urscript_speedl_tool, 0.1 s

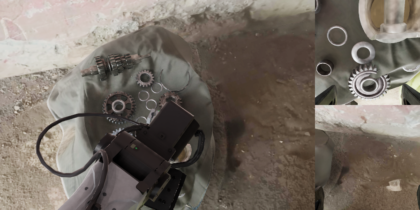R 329 460 312, -16 87 47, 94 -1 33, 98. L -17 724 90, 4 100 5, 92 -2 -38, 67. Camera 764, 0 95 30, 100 0 0

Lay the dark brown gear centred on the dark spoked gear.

speedl(in_tool([0.000, 0.000, 0.000, 0.00, 0.00, 0.00]), a=5) # right
rq_move(0) # right
speedl(in_tool([-0.021, -0.006, 0.066, 0.04, -0.20, -0.02]), a=5) # left
rq_move(84) # left
